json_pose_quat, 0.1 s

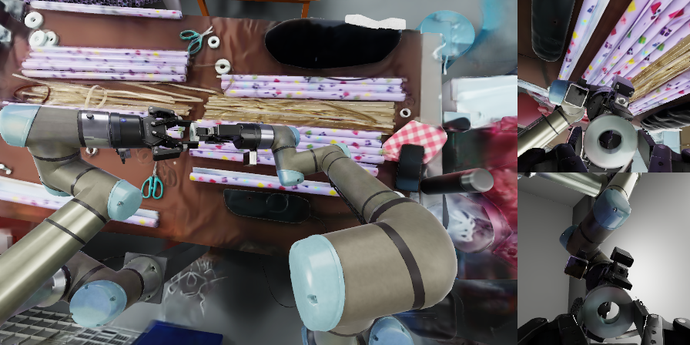R 471 149 297, -22 81 55, -1 -56 83, 56. L 469 159 303, 22 -81 -55, 90 39 -21, 61. Camera 309 -55 820, 15 7 -99, 11 -99 -5
{"right": {"position": [0.471, 0.149, 0.297], "rotation": [0.046, 0.098, -0.466, -0.878], "gripper": 0.056}, "left": {"position": [0.469, 0.159, 0.303], "rotation": [0.337, 0.439, 0.762, -0.335], "gripper": 0.061}}

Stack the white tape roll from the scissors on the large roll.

{"right": {"gripper": 0.015}, "left": {"rotation": [0.337, 0.439, 0.763, -0.335], "gripper": 0.068}}
